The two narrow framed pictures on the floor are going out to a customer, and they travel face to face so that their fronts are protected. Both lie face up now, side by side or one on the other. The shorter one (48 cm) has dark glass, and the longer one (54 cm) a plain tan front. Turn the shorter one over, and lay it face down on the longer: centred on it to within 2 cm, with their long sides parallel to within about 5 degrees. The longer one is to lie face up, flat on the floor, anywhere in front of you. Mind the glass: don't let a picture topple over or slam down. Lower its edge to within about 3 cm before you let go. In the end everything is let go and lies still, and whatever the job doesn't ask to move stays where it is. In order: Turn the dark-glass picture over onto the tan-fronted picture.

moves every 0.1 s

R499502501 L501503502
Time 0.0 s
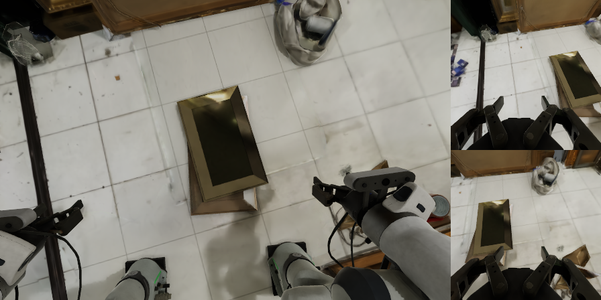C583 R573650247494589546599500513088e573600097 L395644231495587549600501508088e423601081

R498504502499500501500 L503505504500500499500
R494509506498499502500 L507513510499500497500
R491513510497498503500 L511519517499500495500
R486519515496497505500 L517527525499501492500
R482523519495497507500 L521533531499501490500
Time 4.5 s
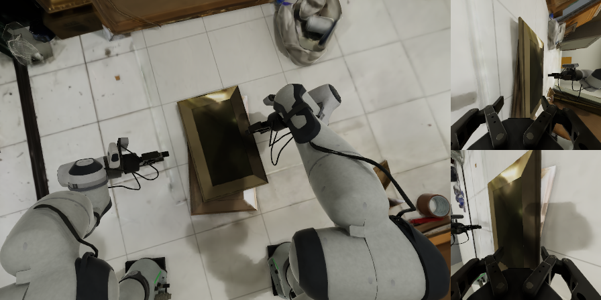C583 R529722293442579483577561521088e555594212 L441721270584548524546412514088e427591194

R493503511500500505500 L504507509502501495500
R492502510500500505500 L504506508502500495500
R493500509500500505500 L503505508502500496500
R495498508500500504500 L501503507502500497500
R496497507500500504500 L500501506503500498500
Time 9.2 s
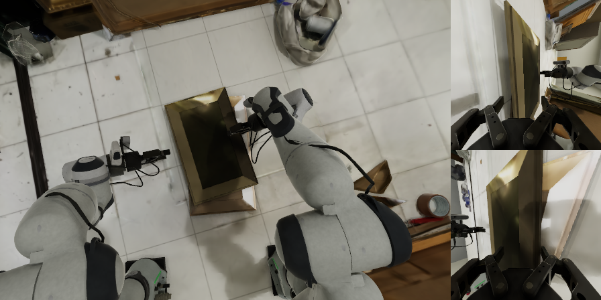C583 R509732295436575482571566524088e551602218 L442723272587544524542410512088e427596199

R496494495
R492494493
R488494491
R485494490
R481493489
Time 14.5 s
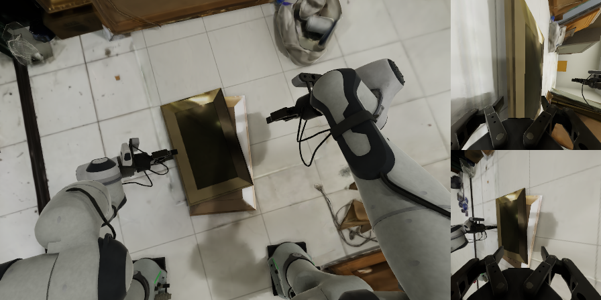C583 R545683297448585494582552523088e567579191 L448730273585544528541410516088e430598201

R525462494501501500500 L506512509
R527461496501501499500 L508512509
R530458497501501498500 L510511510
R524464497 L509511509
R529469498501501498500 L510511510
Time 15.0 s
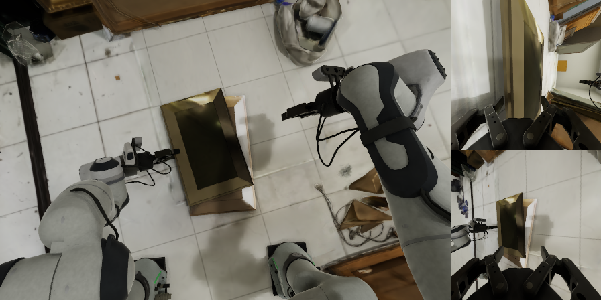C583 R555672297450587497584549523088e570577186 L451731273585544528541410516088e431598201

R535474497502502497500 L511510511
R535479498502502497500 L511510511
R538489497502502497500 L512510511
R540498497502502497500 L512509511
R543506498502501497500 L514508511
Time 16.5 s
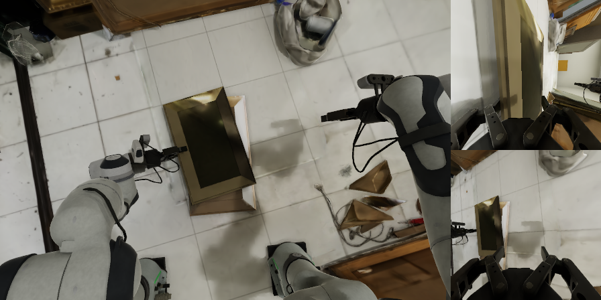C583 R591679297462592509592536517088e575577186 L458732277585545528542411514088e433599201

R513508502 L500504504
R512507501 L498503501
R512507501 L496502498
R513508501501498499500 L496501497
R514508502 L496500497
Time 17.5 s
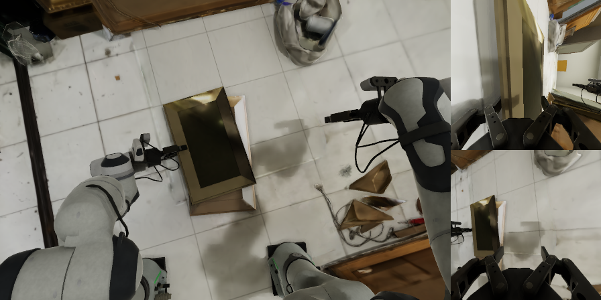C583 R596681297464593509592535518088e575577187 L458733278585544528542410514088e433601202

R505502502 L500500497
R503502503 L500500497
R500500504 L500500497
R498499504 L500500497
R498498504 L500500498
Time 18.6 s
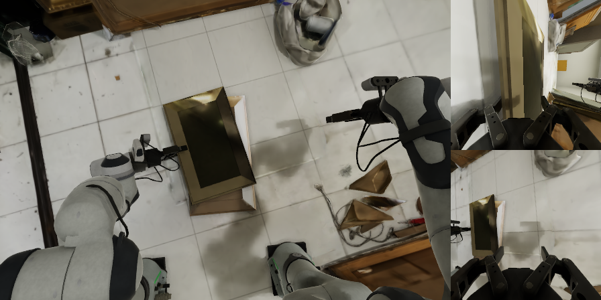C583 R597682297464593509592534519088e575578188 L458733278585544528542410514088e433601202

hold
L499500499
L499501499
L500501500
L501500500
L503500501
L504500502
L506500503
L506500504
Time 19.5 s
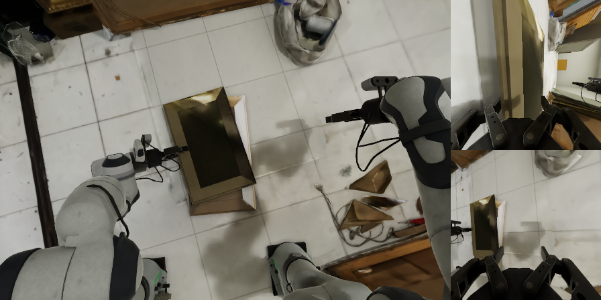C583 R597682297463593509592535519088e575578188 L459733277586544527542410514088e434601202

L506500505
L505500506
L503500506
L502499507
L501499507
L501499507
L501499507
L501499507
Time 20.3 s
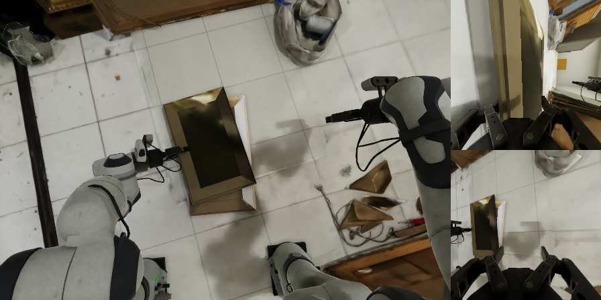C583 R597682297463593509592535519088e575578188 L460733277586544527542410513088e434601202

L501500507
L500500505
L500500503
hold
hold
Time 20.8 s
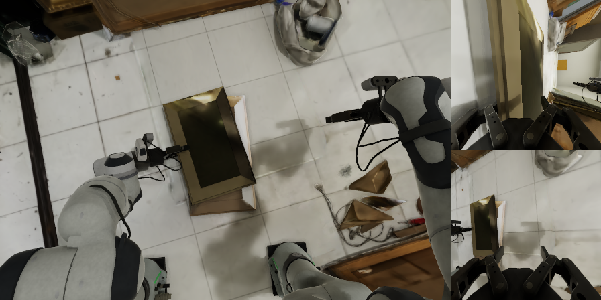C583 R597682297463593509592535519088e575578188 L460733278585544528542410513088e434601202

hold
hold
L499497499499500499487
L497494499499500499487
L494488498499500499473
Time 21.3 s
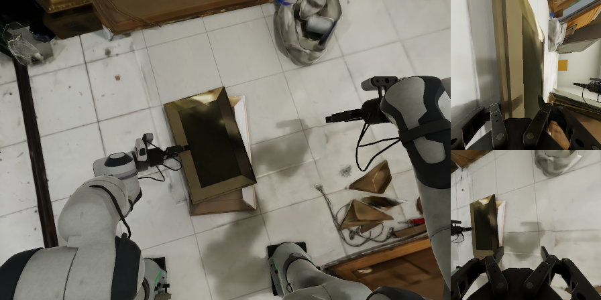C583 R597682297463593509592535519088e575578188 L460734278585545528543410513074e434601202

L493482496499500499485
L491473496499500499471
L493463494499501498485
L495454493500501498460
L498447492500501498460
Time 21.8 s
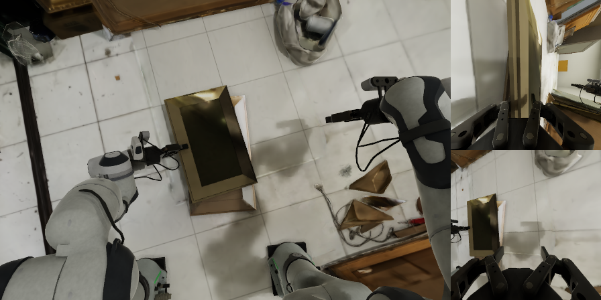C583 R597682297463593509592535519088e575578188 L458728280585545529543411514036e432597199

L502444492500501498460
L506443492499501498471
L511443493498501501473
L514443494497501503475
L520441496495500510476
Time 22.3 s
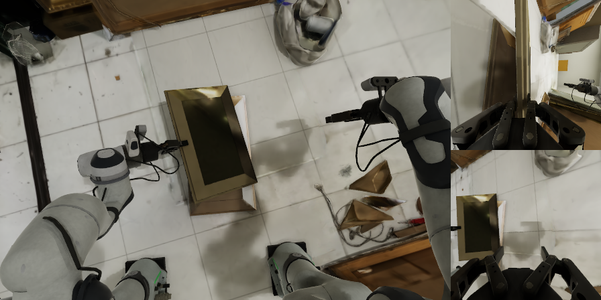C583 R597682297463593509592535519088e575578188 L462710281584547528545412514023e428587187

L525438498493500516477
L532437500492500520477
L536438503492500522490
L539443507492500522490
L541449511492501522490
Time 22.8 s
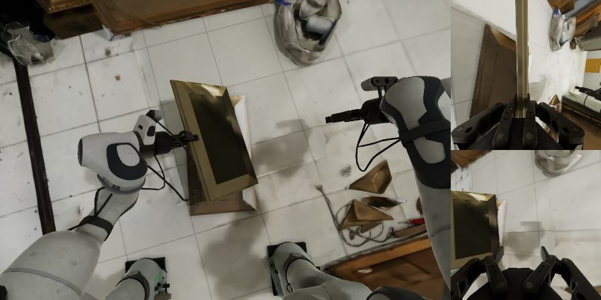C583 R597682297463593509592535519088e575578188 L474691282566572522568431523022e426577170

L545454516493501522490
L547458519493501523490
L546464521493500521490
L544470523494500520490
L536478523494501517490
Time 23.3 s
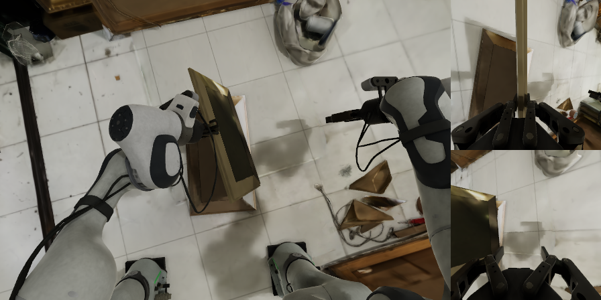C583 R597682297463593509592535519088e575578188 L492677285544589514584454528022e431578168

L534484526494501519490
L534487527494500520490
L532488527494500519490
L529476526494500521490
L523463524494500523490
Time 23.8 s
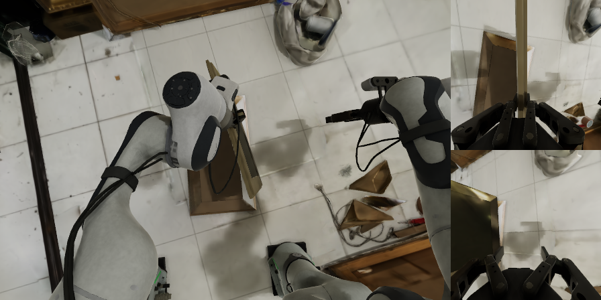C583 R597682297463593509592535519088e575578188 L506672289525597505592475530022e443585176

L518466523494500525490
L517474523494500526490
L509487522497505520490
L501498522500511515490
L493503520502521510490
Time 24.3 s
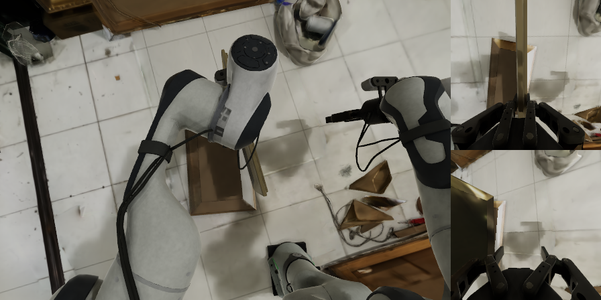C583 R597682297463593509592535519088e575578188 L515665292505600499597495525022e455597186

L487500514501530507490
L485495509501542505490
L485491507501551505490
L486491505501556504490
L487490503501558504490
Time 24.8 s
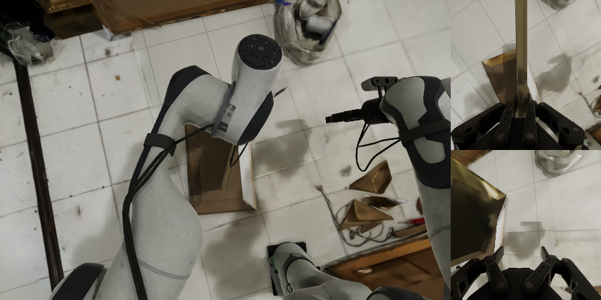C583 R597682297463593509592535519088e575578188 L514667294503600500595497469022e455599189

L487490502501559504490
L487489502501559504490
L487489501501559503490
L487490501501559503490
L486491502501559503490
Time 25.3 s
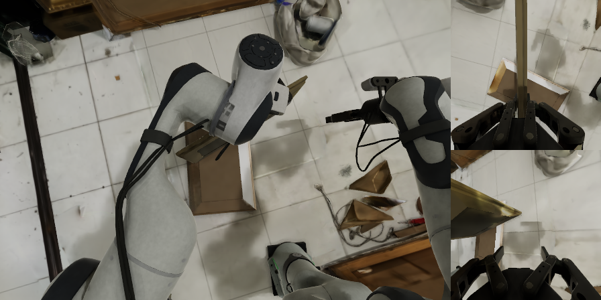C583 R597682297463593509592535519088e575578188 L515666294502600499547498412022e452599190

L486491502501559503490
L486492502501559503490
L486492502501559503490
L487492502502559502490
L487492502502559502490
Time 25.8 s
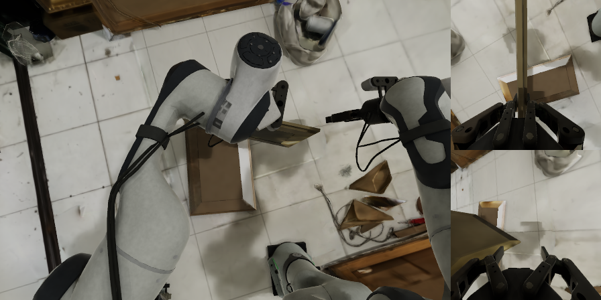C583 R597682297463593509592535519088e575578188 L514666294502600499472499404022e450598192

L487493502502559502490
L486494501501559503490
L485494500501559503490
L486494501501559503490
L486494502501553502490
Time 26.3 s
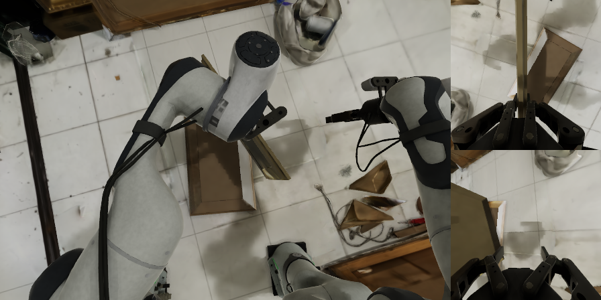C583 R597682297463593509592535519088e575578188 L514666294502600499414501450022e448598193

L486494503502547502490
L486494503502537502490
L486494503502529503490
L489496495502519501490
L492497487501511499490
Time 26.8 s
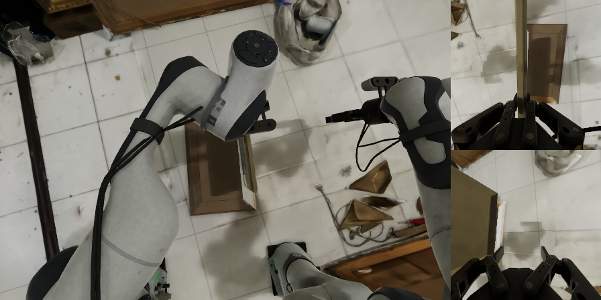C583 R597682297463593509592535519088e575578188 L515666294503600500401503488022e446598193

L495499477501506497490
L495499471501503496490
L494499468500502495490
L493498470500502495490
L490498474500501496490
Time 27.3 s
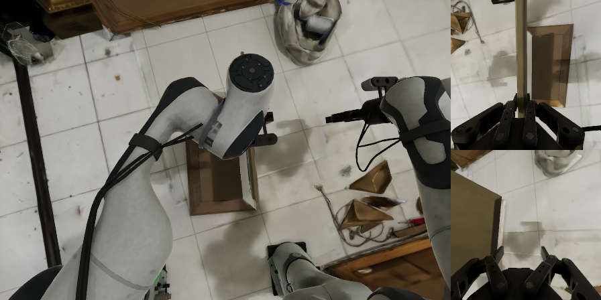C583 R597682297463593509592535519088e575578188 L519667286510600501401510490022e443591187

L488497482500501497490
L489497485
L490497488499501498490
L492496488499501497490
L493496489500501497490
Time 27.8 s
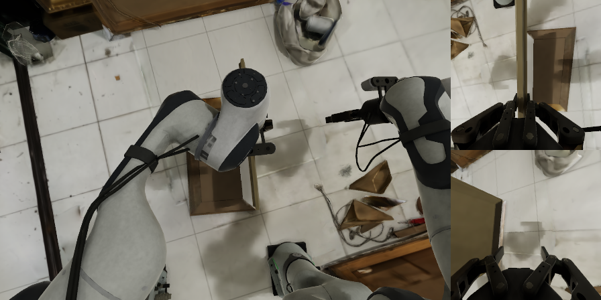C583 R597682297463593509592535519088e575578188 L519668281513599501401513490022e440587183

L493496489500502497490
L492495490500502498490
L491495492
L490494495
L490494497
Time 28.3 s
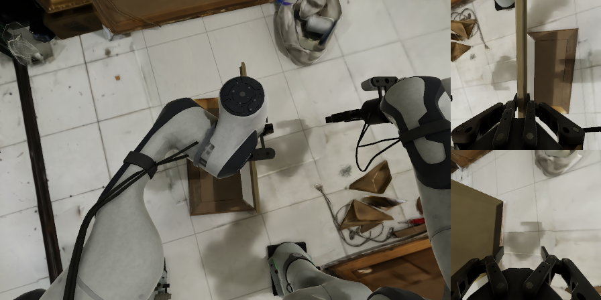C583 R597682297463593509592535519088e575578188 L520669279514599502402514490022e439586181

L490494499
L491494499
L491494499
L494495498
L497497498
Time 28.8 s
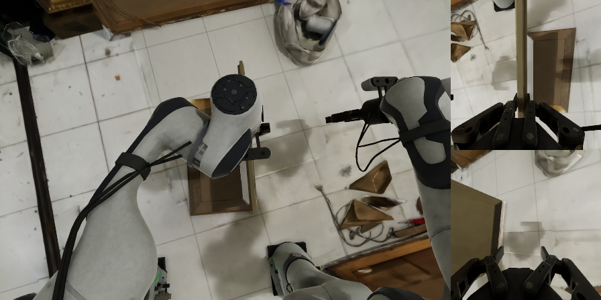C583 R597682297463593509592535519088e575578188 L517667279515599502402515492022e438585180

L500500498
L501501498
L501502499
hold
hold
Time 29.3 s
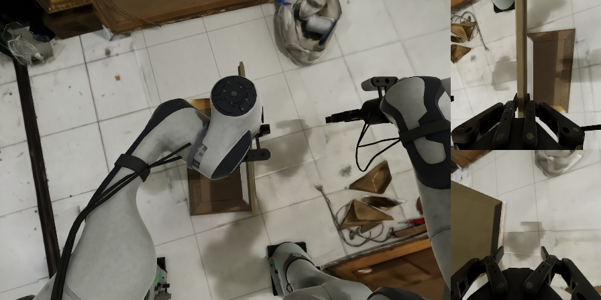C583 R597682297463593509592535519088e575578188 L518667278515599501401515492022e437584180

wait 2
L499500496
L499501491
L497505491500499499490
L495509491500499498490
L491512494501499496490
L487513497502500494490
L481512498503500492490
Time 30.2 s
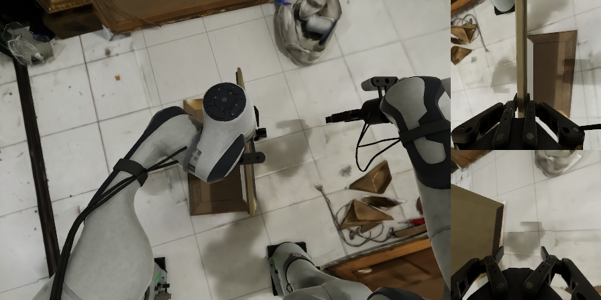C583 R597682297463593509592535519088e575578188 L516671276519598500402519491022e436583178

L477510497503500491490
L472507496503499489490
L469505494503499488490
L469505494503499488490
L469505493504499489490
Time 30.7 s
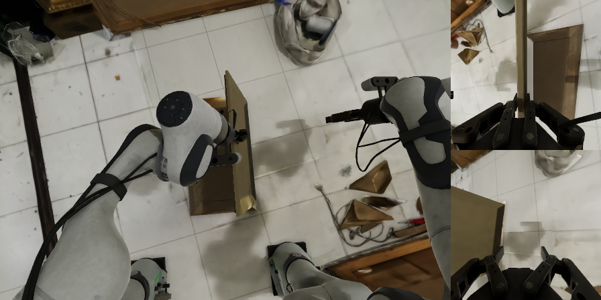C583 R597682297463593509592535519088e575578188 L506675276533594500406533491022e430579174

L474505493504499490490
L478504494503499491490
L484502495503499493490
L488501497503500494490
L490500498503500495490e472498501
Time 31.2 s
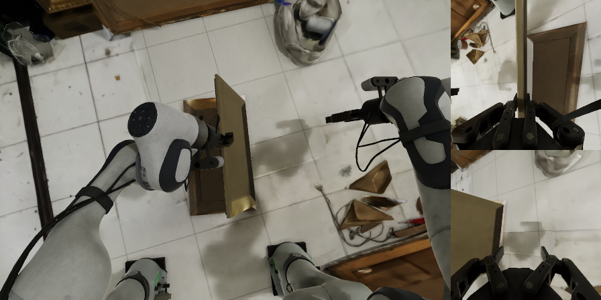C583 R597682297463593509592535519088e575578188 L500677274541591502409541490022e424577170

L491500500503501496490e473499502
L491500502504501497490e476500504
L493500505504501498490
L496499509503501497490
L500498510503501497490
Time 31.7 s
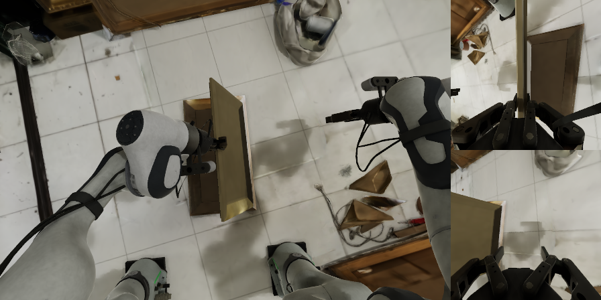C583 R597682297463593509592535519088e575578188 L496678271544590502411544490022e418576169

L504498511503501497490
L505498511503502497490
L505498511503502496490e478506516
L504497511503501496490e474506517
L500498510502501494490
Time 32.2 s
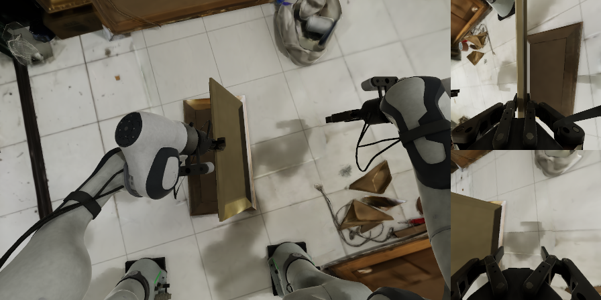C583 R597682297463593509592535519088e575578188 L495679271544590503410544492022e416576169

L497500510502500492490
L489505509502499488490
L482509508503500484490
L476514506503501480490e395538532
L475517504503501477490e383552533
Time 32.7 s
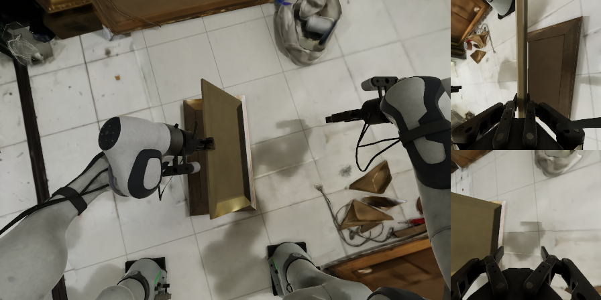C583 R597682297463593509592535519088e575578188 L486683273551586505415551492023e399581174

L476519501503501474490
L478522498502501473490
L483521496502500474490
L488519496502501476490
L493515497502501479490e425584507
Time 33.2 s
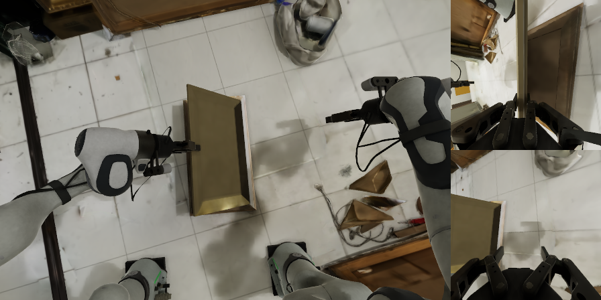C583 R597682297463593509592535519088e575578188 L474694273570571506429570493023e366601180

L501507497502501484490
L505504497502500486490
L507502497502500488490
L507501498502500490490e471550500
L508499498503500492490e474547499
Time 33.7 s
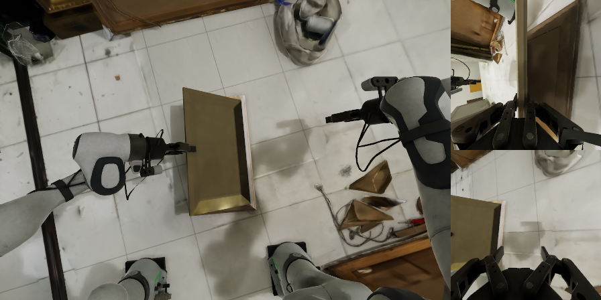C583 R597682297463593509592535519088e575578188 L470698272577563506437577494022e353617180

L508499498502500491490
L507499498501499491490
L507500497500499491490
L507500497500500491490e478552495
L507498497501500492490e479555495
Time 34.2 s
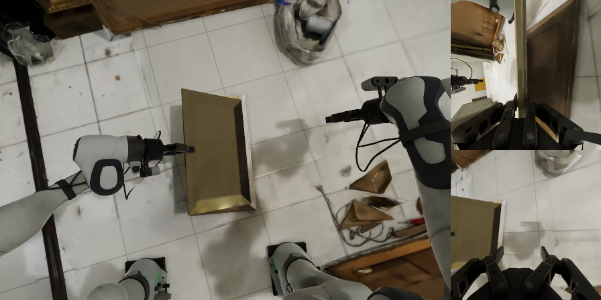C583 R597682297463593509592535519088e575578188 L469701272580560507440580495022e348626179

L508497497500500492490
L509496497500500492490
L511494498499500494490
L512492499499500495490
L513490499499500496490
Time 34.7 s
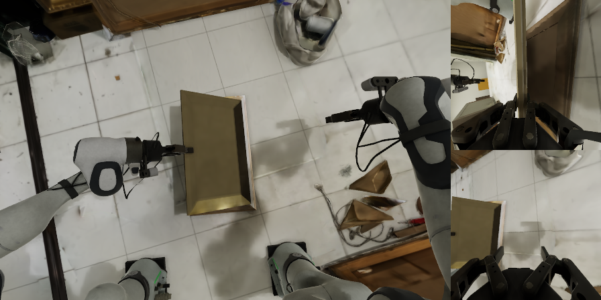C583 R597682297463593509592535519088e575578188 L468702272582557508443582495022e344634178

L513490499499500496490
L512490499499500496490
L511491500499500496490
L509492501500500496490
L506493503500499497490
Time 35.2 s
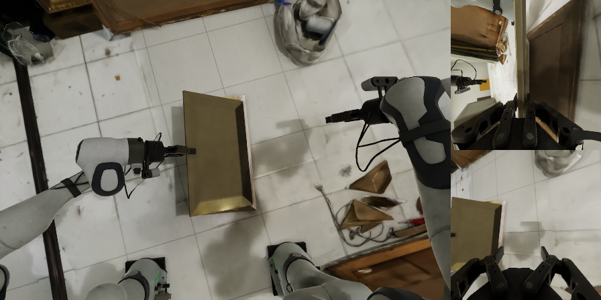C583 R597682297463593509592535519088e575578188 L471701271583556507445583495022e343637178

L502495503
L500496504
L499498503
L498499502
hold
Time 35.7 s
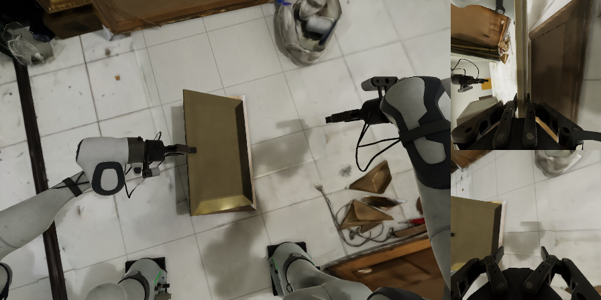C583 R597682297463593509592535519088e575578188 L471700272584554507446584495022e343638178

hold
L499500500500500500528
L500500500500500500528
L499500500500500500528
L499502499500500501517
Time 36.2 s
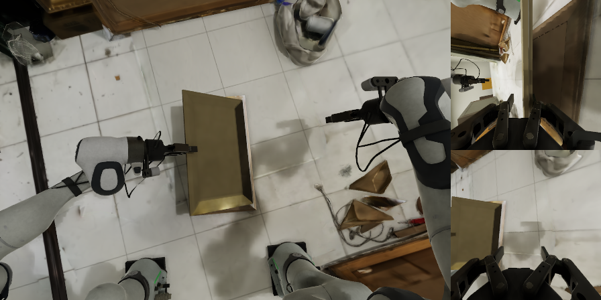C583 R597682297463593509592535519088e575578188 L471698272584554508446584495048e343638178

L498505499500500501505
L498506499
L498506498
L498506498
L498505498
L499504498
